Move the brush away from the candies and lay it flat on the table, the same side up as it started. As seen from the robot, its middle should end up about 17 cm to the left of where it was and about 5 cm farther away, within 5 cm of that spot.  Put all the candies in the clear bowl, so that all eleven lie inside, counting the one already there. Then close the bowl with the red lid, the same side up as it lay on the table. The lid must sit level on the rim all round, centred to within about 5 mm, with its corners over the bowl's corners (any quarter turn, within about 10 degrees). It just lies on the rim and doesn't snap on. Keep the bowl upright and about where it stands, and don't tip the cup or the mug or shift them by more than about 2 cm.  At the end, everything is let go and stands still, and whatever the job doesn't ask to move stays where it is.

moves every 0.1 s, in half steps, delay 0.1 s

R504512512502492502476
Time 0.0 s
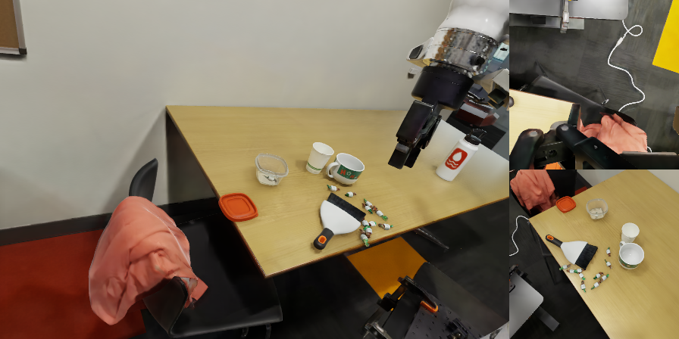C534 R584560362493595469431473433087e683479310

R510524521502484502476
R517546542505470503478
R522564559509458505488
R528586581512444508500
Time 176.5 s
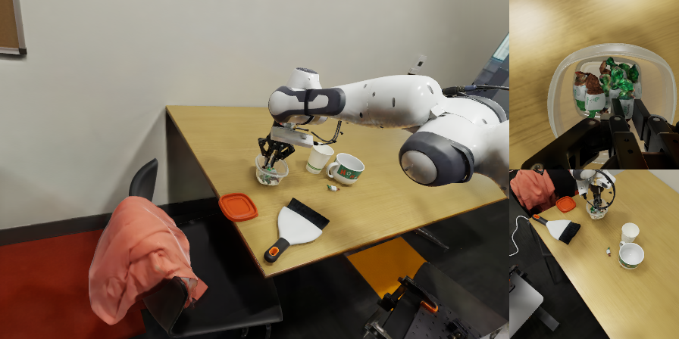C534 R560650482499600499400499492017e612546380

hold
hold
hold
hold
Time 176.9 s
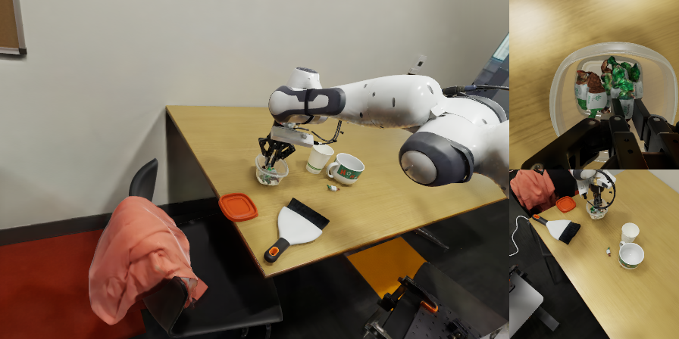C534 R560650482499600499400499492017e612546380

hold
hold
R500500498500500500514
R500500498500500500512
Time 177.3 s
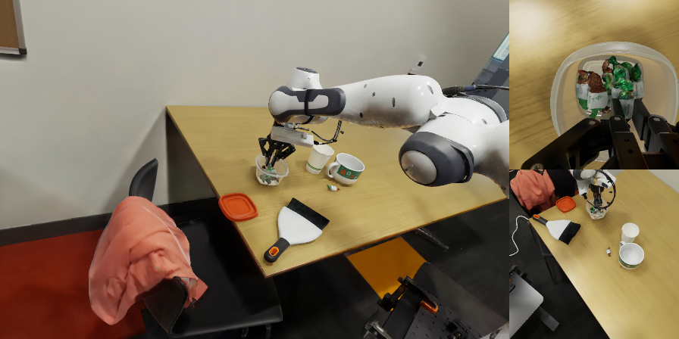C534 R560650482500600499400500491017e612546380

R500482498500500500512
R500466498500500500506
R506436497500496500500
R511410494500494500500
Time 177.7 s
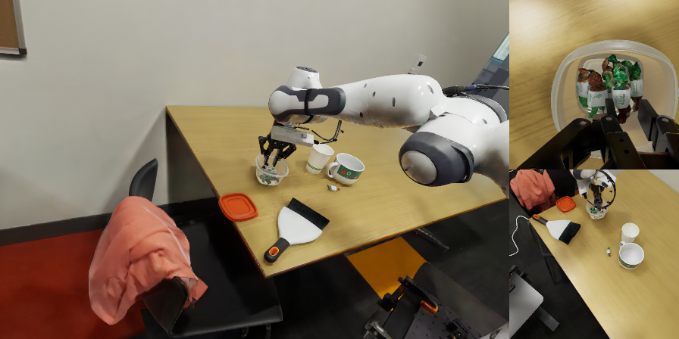C534 R560648483500600500400500491029e612544379

R541400493502474498500
R571402488501458496500
R610430482501434494500
R636458477503420493500
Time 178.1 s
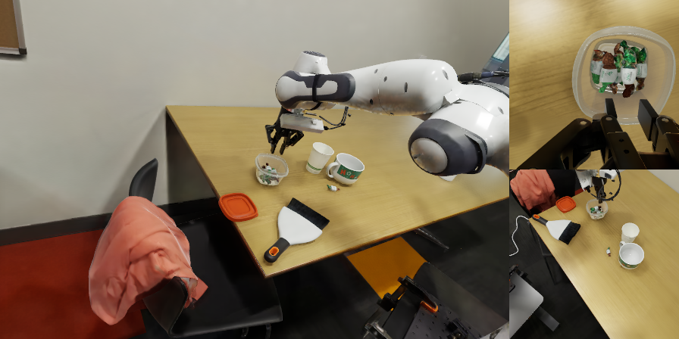C534 R567634486504600503403504475029e613535378

R650486477505410495508
R656504472505404495508
R653516469505402495506
R649520467506400497500
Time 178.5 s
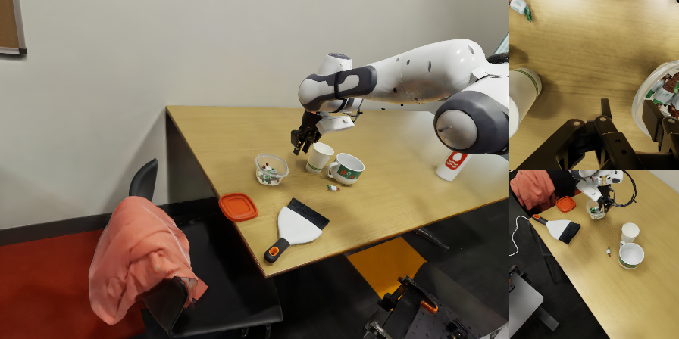C534 R593635488508599510428513432037e619522376

R640524467506400499500
R637526469508400499500
R629528472508402499500
R621530474508406499500
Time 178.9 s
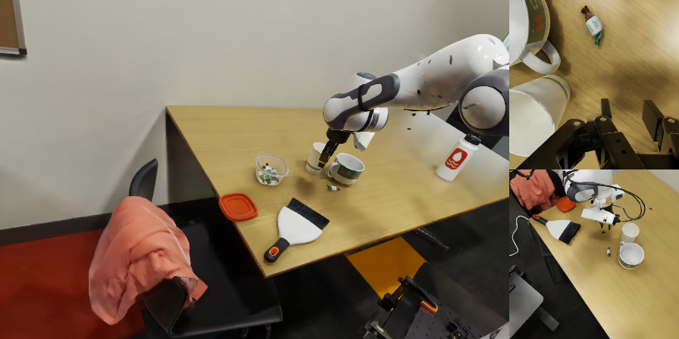C534 R613640488507599515462516409037e627516378

R598534480508420499500
R577536485508432501500
R541538489509452503500
R515540493507466503500
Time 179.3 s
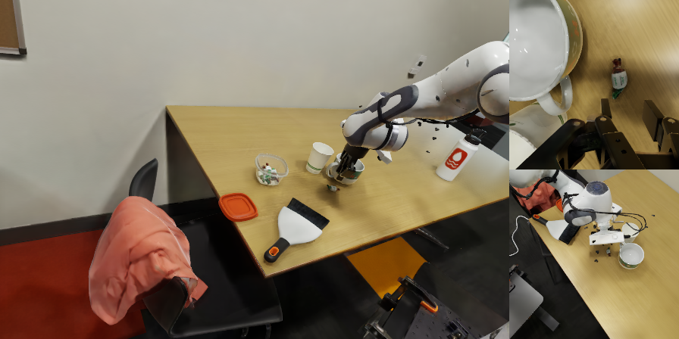C534 R629648487503598518495518402037e636514382

R497526496507480503500
R488514498507486503500
R488504500507490503500
R490498500505492503500
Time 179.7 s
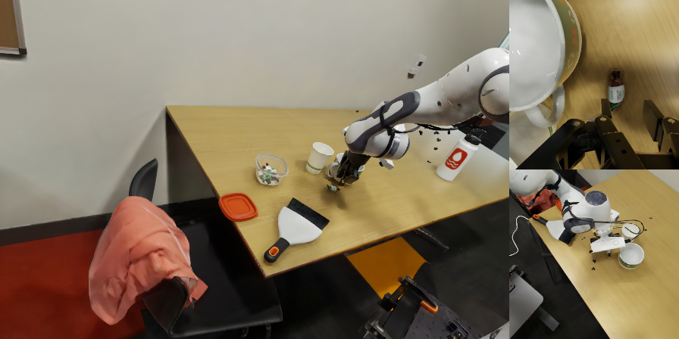C534 R630652486502598518501518402037e639515384

R492496501505494503500
R494496501505494503500
R496496501504494501500
R497498496
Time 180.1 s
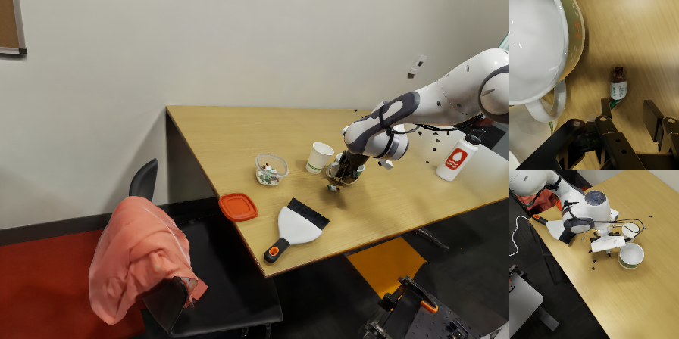C534 R629652487501598520503520402037e639516385

R499498494
R499496494
R499496494
R499494496
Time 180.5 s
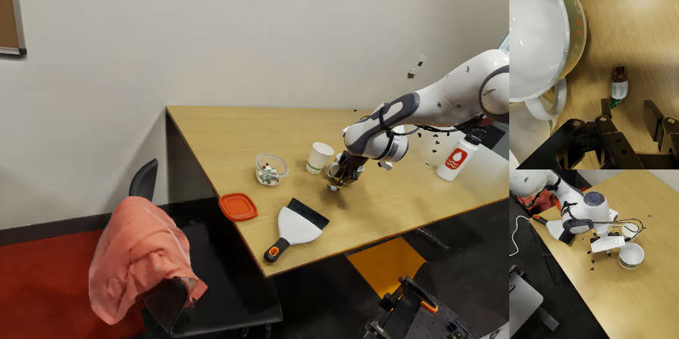C534 R629652487500598521504520402037e639515385

R500494498
R500494498
hold
hold
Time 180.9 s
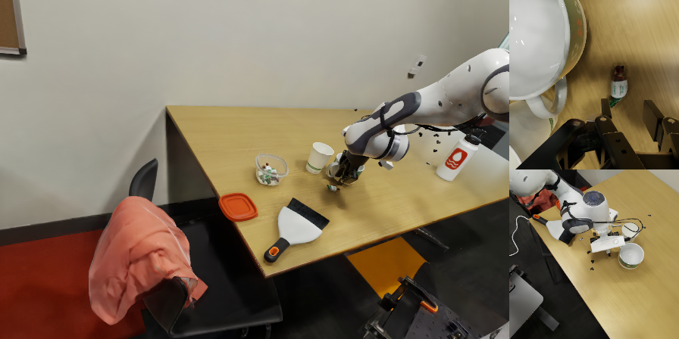C534 R629651487500598521504521402037e639515384

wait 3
R500518500498502500500
R500534502496504501500
R499550504
R500562510
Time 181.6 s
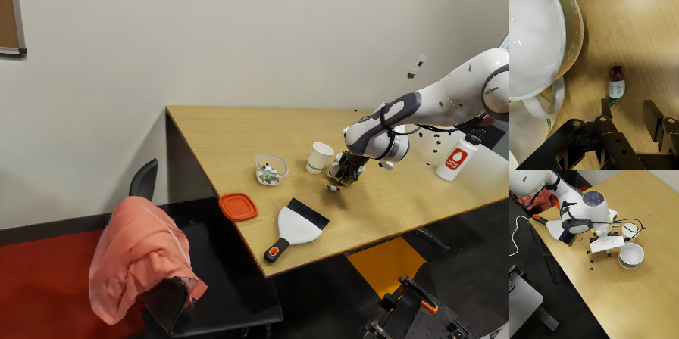C534 R629653485500598520504520402037e639516385

R499562518
R496560527
R497552531
R495546533
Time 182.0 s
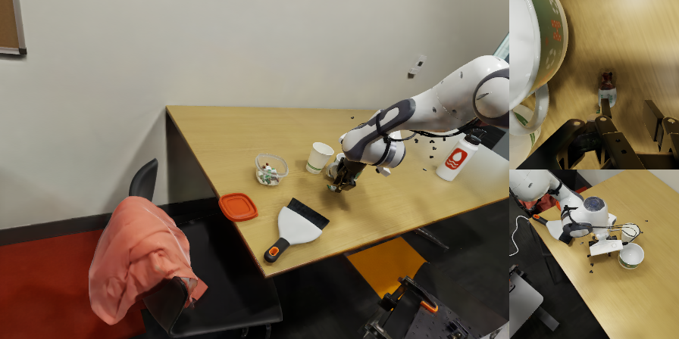C534 R629660484501598517504517402037e639520387

R495536529
R494528527
R494520525
R494516523
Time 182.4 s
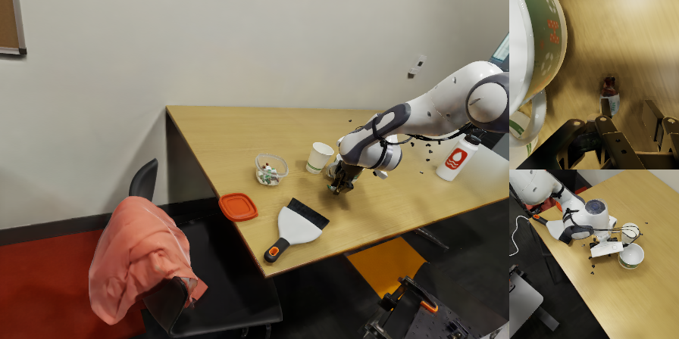C534 R629662485501598518504518402037e639522388

R496516523502504502493
R495516521502504502493
R497516519502504502490
R500516510
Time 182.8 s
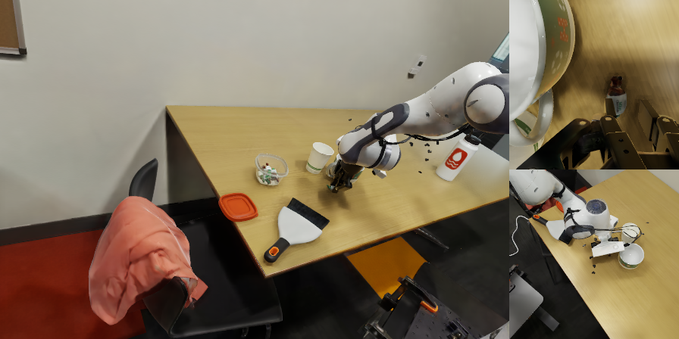C534 R629663487500598519503519402030e639523389

R499510506500502500492
R499502504
R498494502500500500475
R500500500500500500478
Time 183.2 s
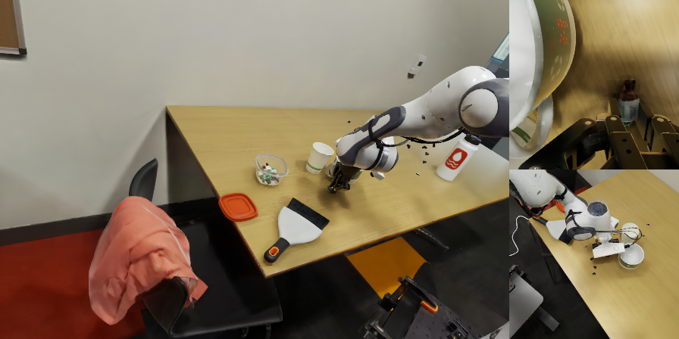C534 R629665488500598519502519402019e639525390

R500500500500500500480
R500500498500500500482
R502500498500500500482
R502500498500500500482
R501494496e500494498
R501482496e501484492
R499476496e500480490
R501476496e500480490
R501476494
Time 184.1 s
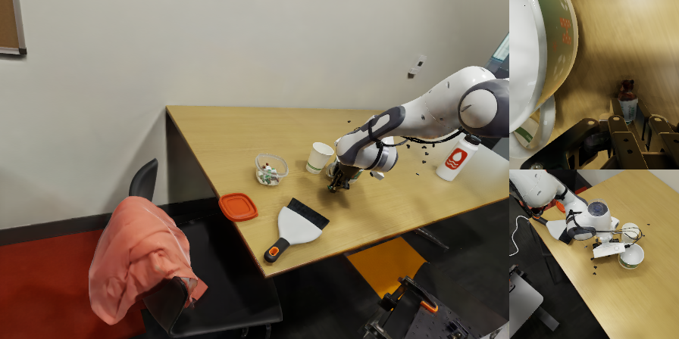C534 R629665489500598519502519402018e639525390

R501478494
R501478492
R501478492
R501478492
R503480491
R502484489
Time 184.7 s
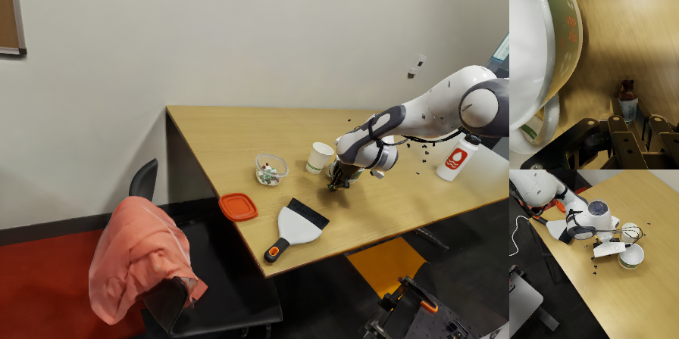C534 R628663490500598520502520402018e639525390

R504490487
R504496487
R504500489
R503502493
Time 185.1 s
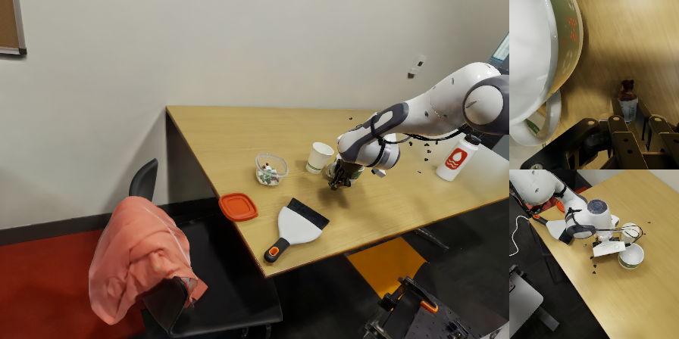C534 R629661488500598519502519402018e639523389

R502502498
hold
hold
hold
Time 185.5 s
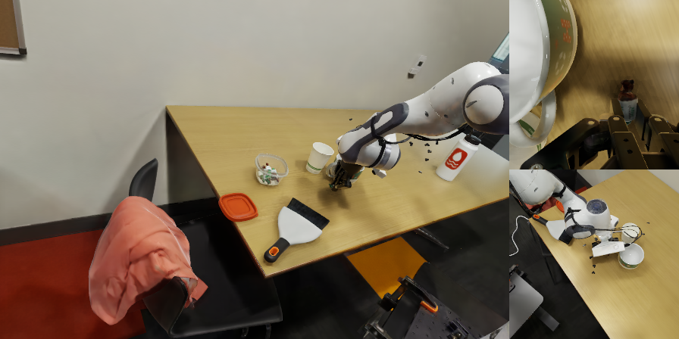C534 R629662488500598519502519402018e638522388

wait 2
R498482500
R497466496
R490436489500506500490
R485414482498510500490
R453396473496532503490
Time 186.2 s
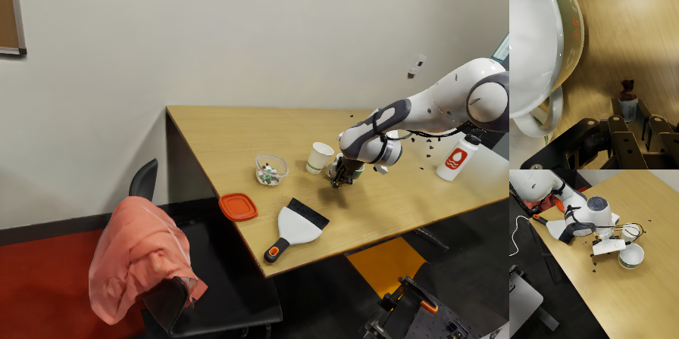C534 R628655488501598519501519402018e637519386

R424388470495552505490
R393396469493574507490
R374412472491586508490
R365432482491594508490
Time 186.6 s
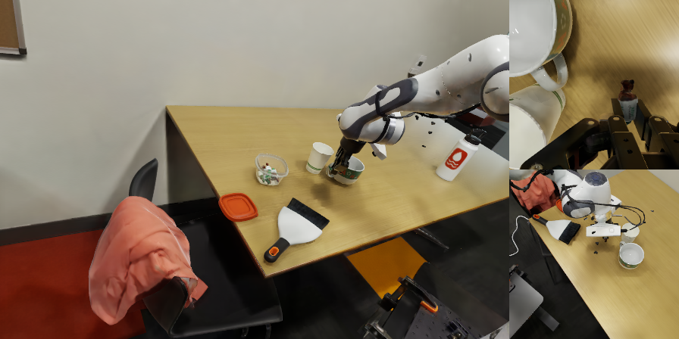C534 R611637483503599513465513407018e630511376

R366448496491598508490
R367462508493600507490
R371474517493600505490
R370494522492600503490
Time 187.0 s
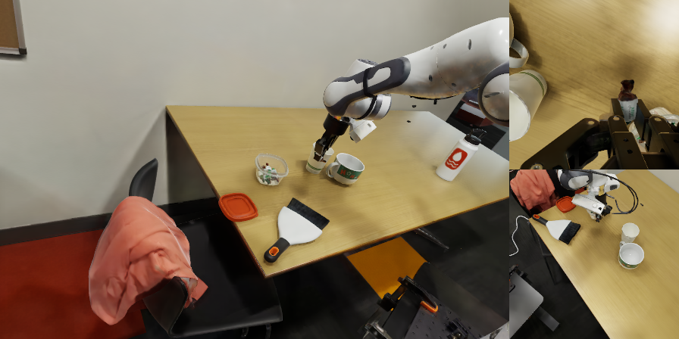C534 R591627479501600505424504435018e622513372

R366508526492600503490
R371538528494594501490
R377562529494586501490
R410592529496564499490
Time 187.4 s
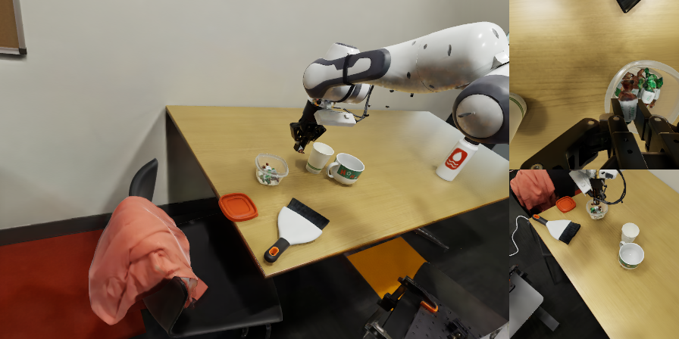C534 R573626479499600500404499471018e616521372

R438614529500546498490
R468616530501528496490
R487608529502518498490
R493590530502510500490
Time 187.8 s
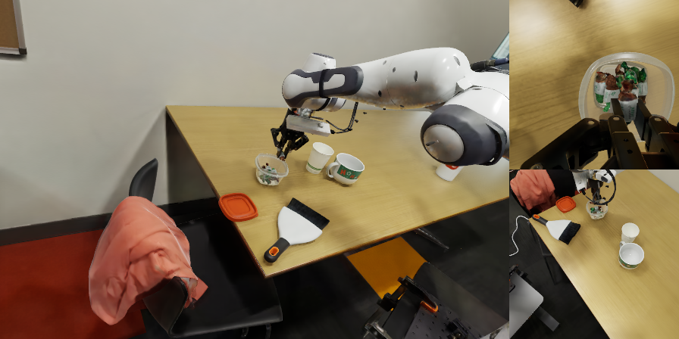C534 R566641479501600497401500489018e612533376

R495574529504506501490
R492552528504504501490
R490536524505504503490
R489526522505504503490
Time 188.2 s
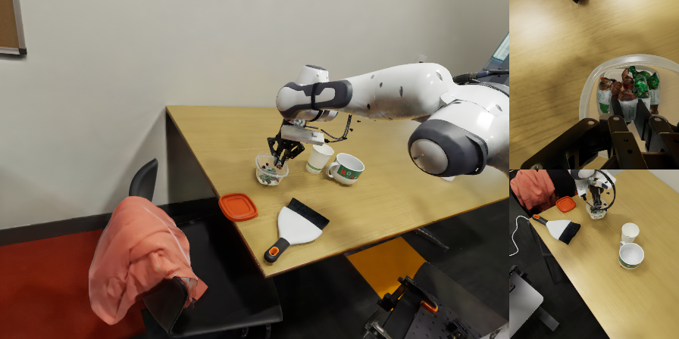C534 R567646480502600497401501489018e611538377

R491522520505504503490
R493522519505506503490
R493524519505506503490
R495524517
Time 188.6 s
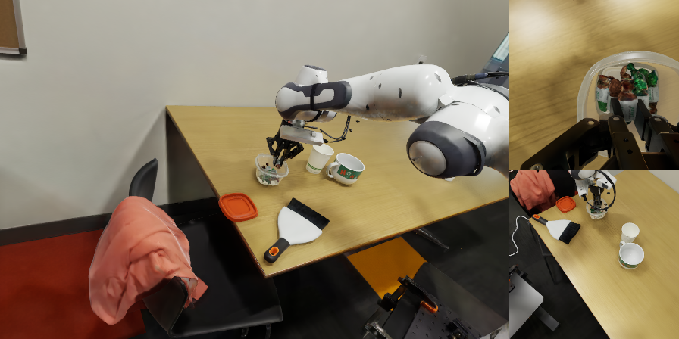C534 R566647481501600498400500491018e612540378

R496518513
R497510507
R496502503
R498496500
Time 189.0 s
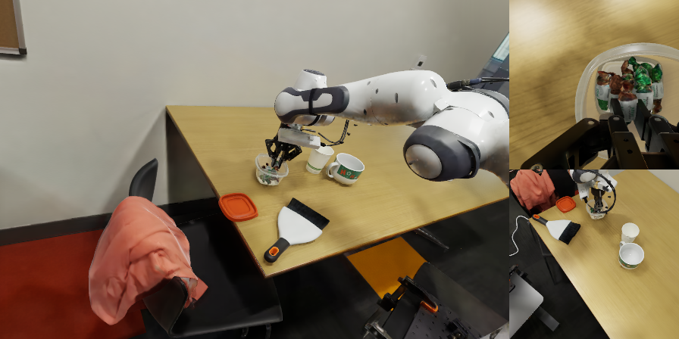C534 R566650482500600499400500492018e612542379

R500494498
R502496498
R504498497
R503498495
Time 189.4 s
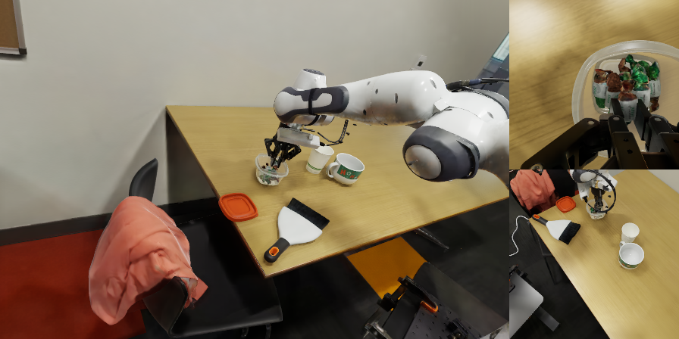C534 R565650483499600500400499492018e612542379

R503498495
R503498495
R503498495
R503498495
R503498495498498498514
R503498495498498498511
R503480495498498498511
R503464495
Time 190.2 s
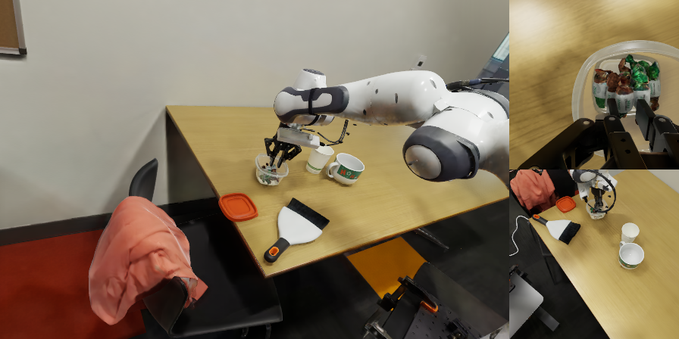C534 R565649483500600500400500492029e612541379

R499440484498496498500
R495420472498492498500
R483424434498482498500
R471438397498470498500
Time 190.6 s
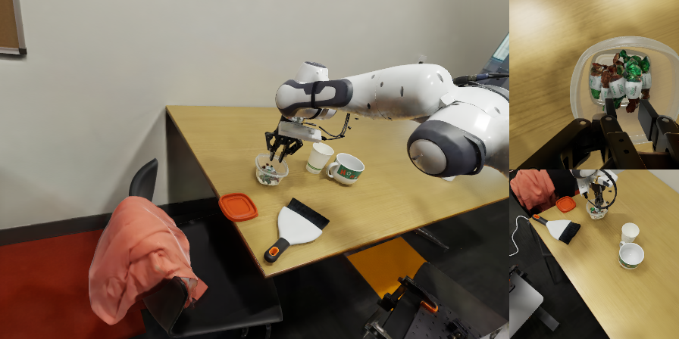C534 R563641482499600501401499490029e611536376

R460468359495458497500
R455492337497450496500
R457516339500450498493
R462530346500452500493
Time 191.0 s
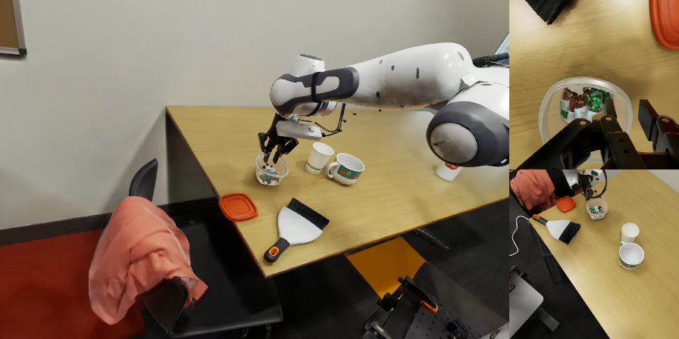C534 R552639459501600499406500466024e607525365

R476540378500460502494
R489546407500466502500
R501548447502478502500
R508550476502486502500
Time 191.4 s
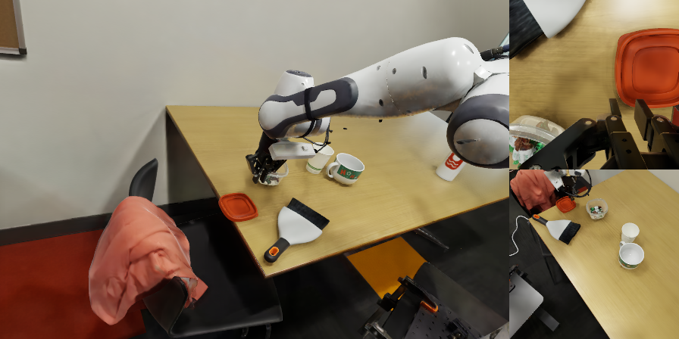C534 R548646444501600498412500453022e605521359

R512532496502492502500
R509518507502494502500
R504508512502496502500
R502504514
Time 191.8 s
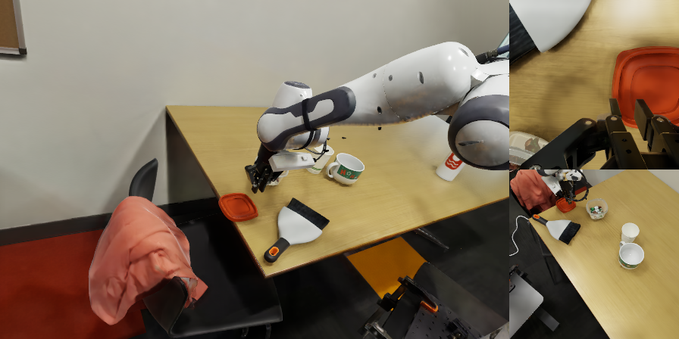C534 R549650442502600498413500451022e604521358

R500504514
R500504514
R502504512
R501504508
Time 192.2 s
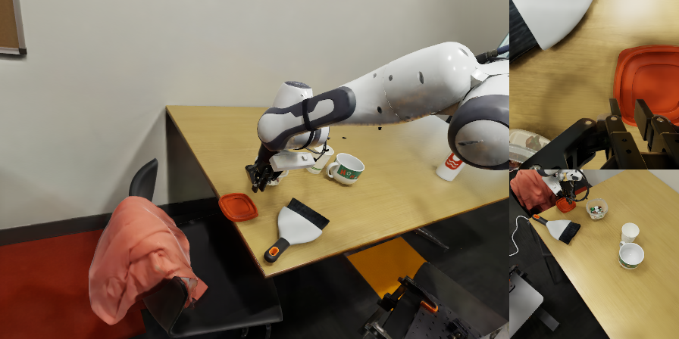C534 R549650443501600499413500451022e604521358

R499504504
R496504501
R496502499
R496500499
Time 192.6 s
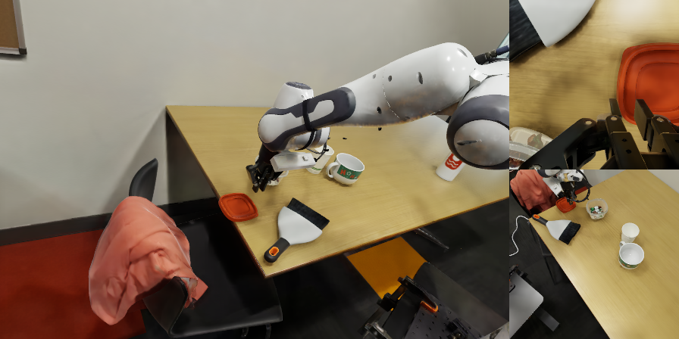C534 R549650444501600499413500450022e604522359

hold
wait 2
R498516498
R499532494500498500500
R499548494
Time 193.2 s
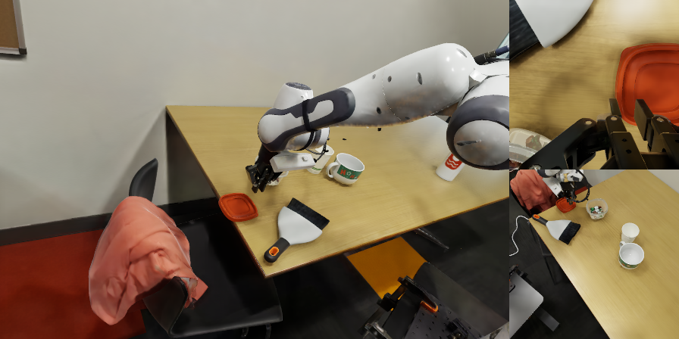C534 R549651443500600499413500450022e604523359

R499558496
R500554500
R499548504
R497536507
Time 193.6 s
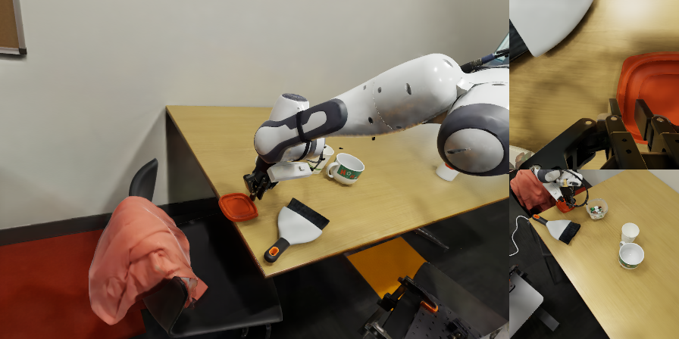C534 R550659442501600499414500450022e603526360

R495528507
R495522507
R495518505
R495512505
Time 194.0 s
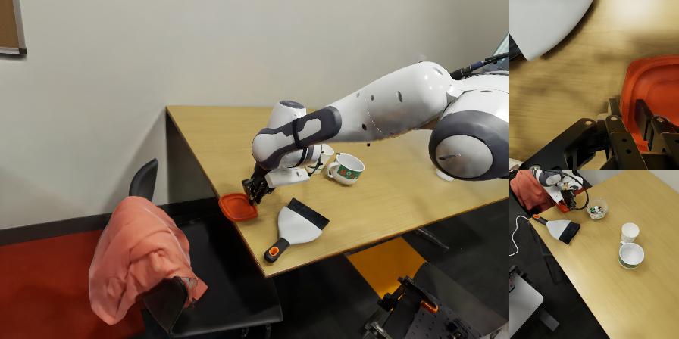C534 R550663442501600499414500450022e602529361

R495508505
R495504505
R496504503
R496504503
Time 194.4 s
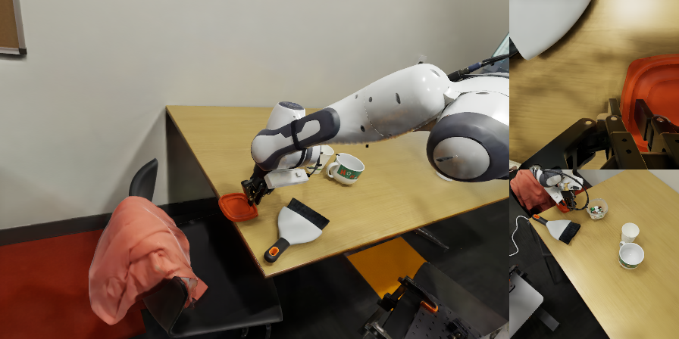C534 R549663442501600499414500450022e602530361

R498504502
R498504502
R498504502
hold
hold
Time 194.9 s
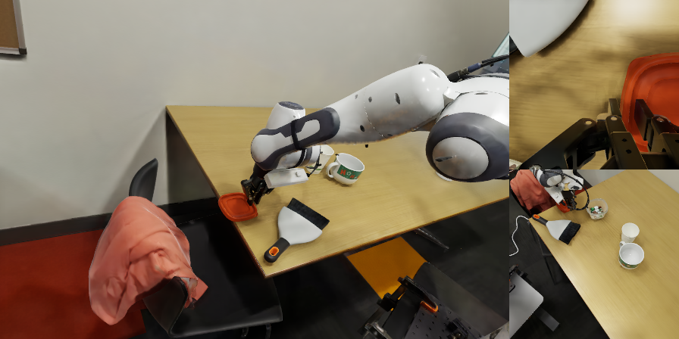C534 R549664443500600499414500449022e602530361

R502504498
R502504498
R502504498
R502504498500500500478
R502504498500500500478
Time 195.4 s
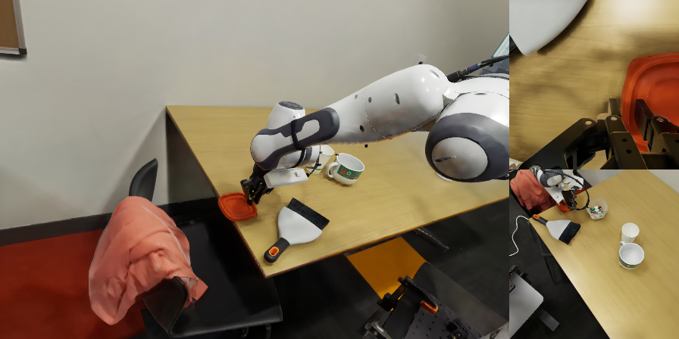C534 R549664443500600499414500449014e602530361

R504504497500500500481
R504502499500500500491
R504500499500500500492
R504500499500500500492
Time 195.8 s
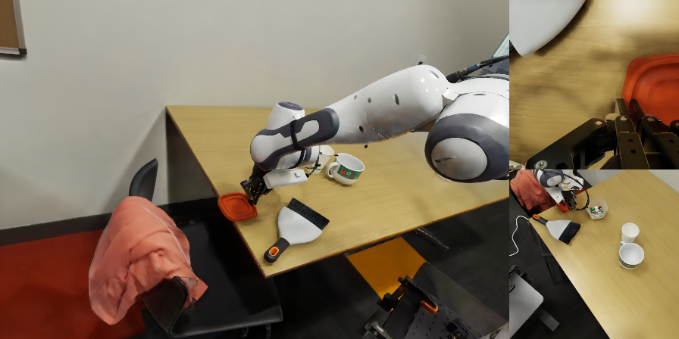C534 R549664443500600499414500449008e602530361

R504500499500500500492
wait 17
R504482497
R504464497
R504432499
R502400500
R505366507500502500493
R509344507
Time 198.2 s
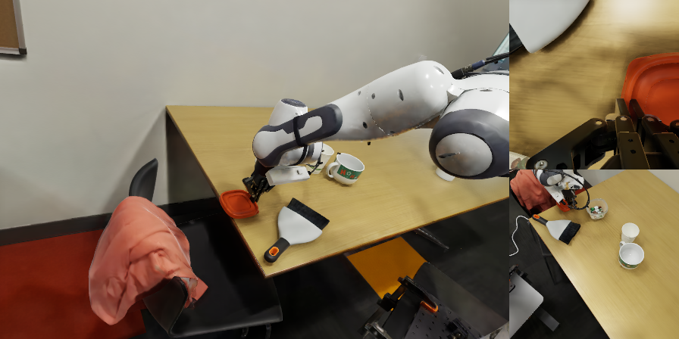C534 R549656445499600500413499450008e604525361

R526344520497510496493
R538354534497516496493
R556386556497524494492
R567416572497530494493
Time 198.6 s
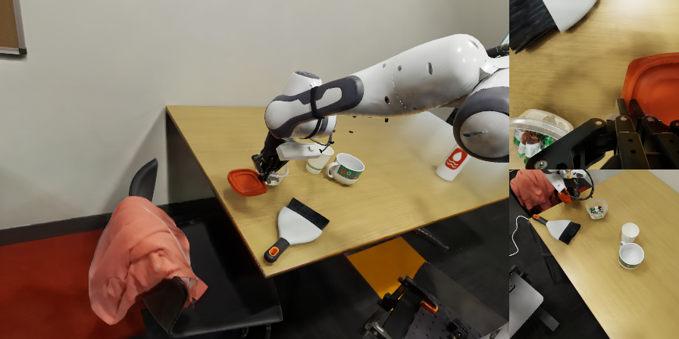C534 R554639453498600500411498455008e608518361

R571446586497534494493
R567464596497534496493
R559476602499534496493
R552488605499534496493
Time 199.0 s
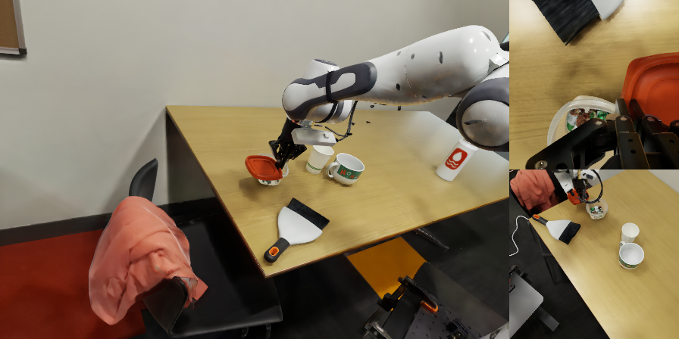C534 R568635466498600499405498470008e612519367

R540496595499532496493
R528502585497530496493
R516502570497524496493
R508502560499520496493
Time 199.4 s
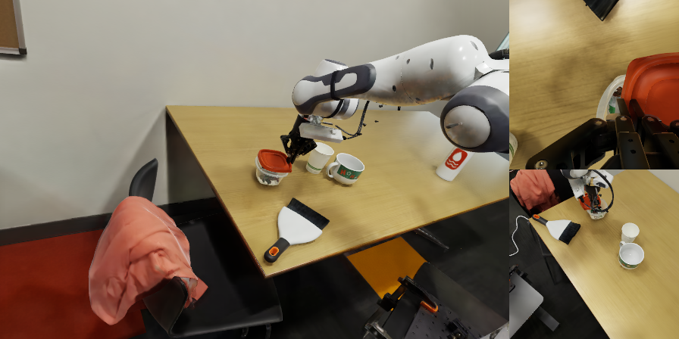C534 R576638478499600499402498482008e615524374

R497502545500516498493
R491504534500512498493
R485496521500510498493
R482488513499508496493
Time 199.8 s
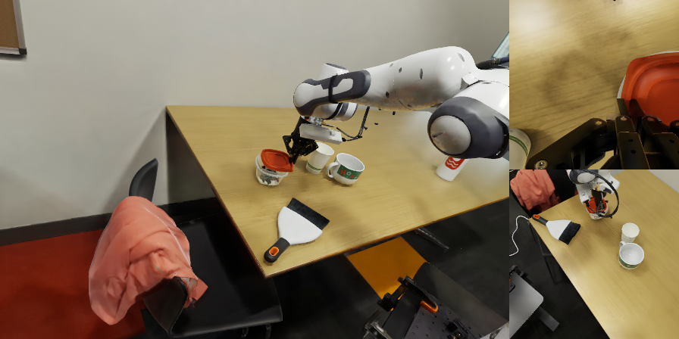C534 R578642482499600500401499486008e615529377

R479480508500506498493
R479474506
R481474505
R483474505
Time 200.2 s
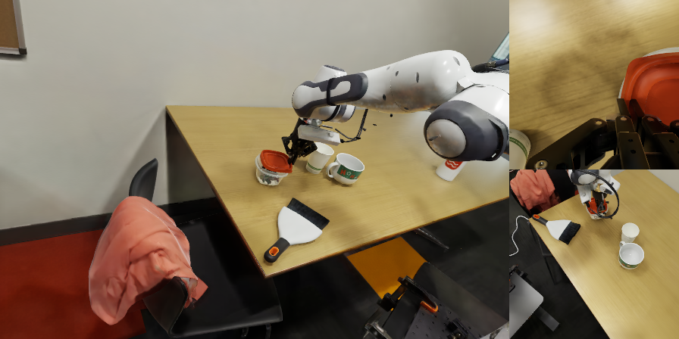C534 R577642483499600500401498487008e615530377

R487478504
R492486503
R496496501
hold
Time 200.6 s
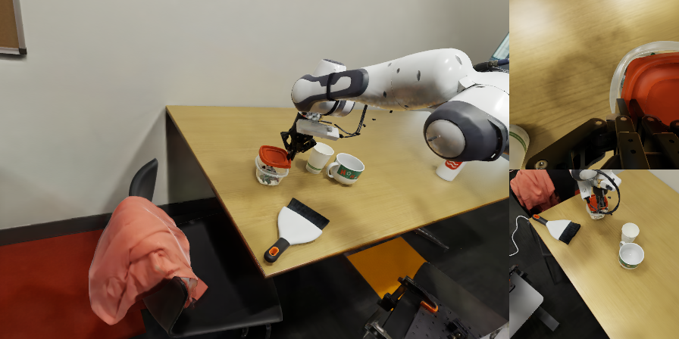C534 R575639483499600499401499489008e615530377

R502504498
R502504500
R502500500
hold
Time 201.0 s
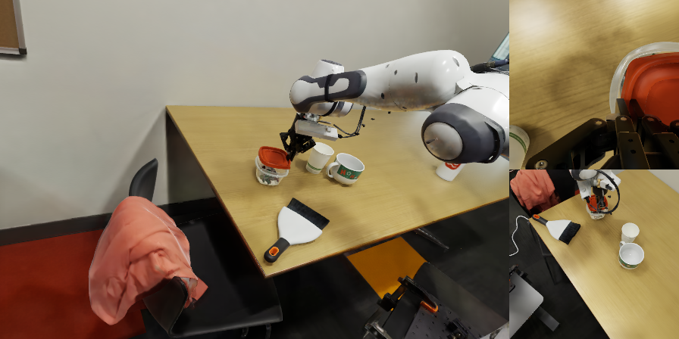C534 R576640483500600499401500489008e614531377

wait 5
R500504498
R502512498500500498493
R502516498
R502520498
R502522498
R500522500
